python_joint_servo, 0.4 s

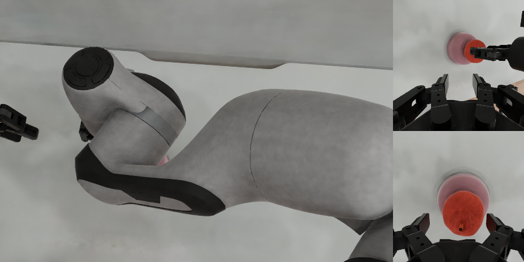R joints -4 23 52 -122 -23 135 18, 390 167 152, -1 3 -100, -2 -100 -3, 85. L joints 29 -20 -1 -144 -28 107 -4, 362 327 276, 0 -50 -87, -1 -87 50, 38. Camera 146 -3 951, 34 3 -94, 8 -100 0
right.servo_j([-0.066, 0.399, 0.904, -2.130, -0.405, 2.356, 0.316])
right.gripper.move(0.085)
left.servo_j([0.504, -0.349, -0.014, -2.516, -0.483, 1.866, -0.077])
left.gripper.move(0.038)

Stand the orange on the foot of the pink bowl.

right.servo_j([-0.308, -0.007, 1.051, -2.259, 0.012, 2.254, -0.048])
left.gripper.move(0.039)
